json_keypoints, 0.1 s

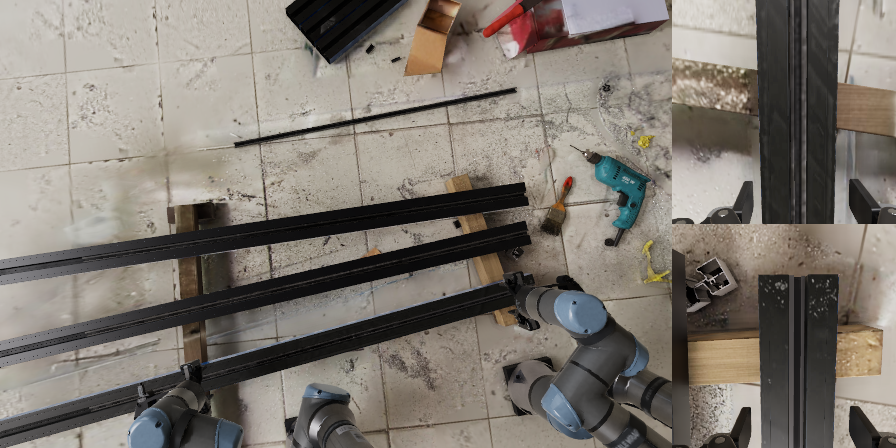R 289 -272 151, 0 2 -100, -100 -4 0, 72. L 259 543 163, 0 1 -100, 100 4 0, 71. Camera 487 147 1198, 9 -2 -100, -23 -97 0
{"right": {"points": [289.4, -274.4, 271.2, 335.3, -270.1, 151.2, 243.3, -273.5, 151.2]}, "left": {"points": [259.6, 542.3, 283.1, 304.4, 544.7, 162.9, 213.8, 541.4, 163.3]}}

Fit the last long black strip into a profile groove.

{"right": {"points": [288.6, -275.0, 293.4, 342.3, -270.4, 173.4, 234.8, -274.5, 173.4]}, "left": {"points": [259.6, 542.3, 307.0, 313.5, 545.6, 187.1, 206.0, 541.7, 186.9]}}
